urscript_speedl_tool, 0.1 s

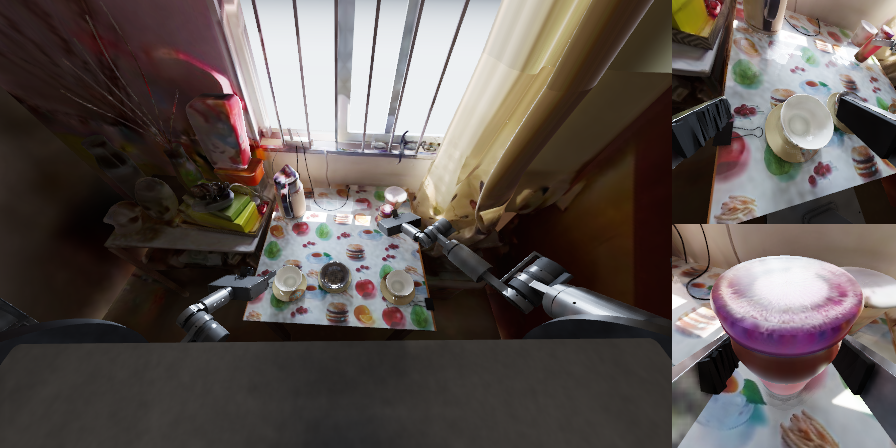R 248 883 703, -29 50 81, 94 0 34, 63. L -278 803 359, 32 65 69, 94 -29 -16, 95. Base. Camera 976, 0 81 59, 100 0 0

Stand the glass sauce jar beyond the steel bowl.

speedl(in_tool([0.096, -0.003, -0.056, 0.00, 0.00, 0.00]), a=5) # right
rq_move(198) # right
speedl(in_tool([0.000, 0.000, 0.000, 0.00, 0.00, 0.00]), a=5) # left
rq_move(0) # left
set_base([0.000, 0.000, 0.00])
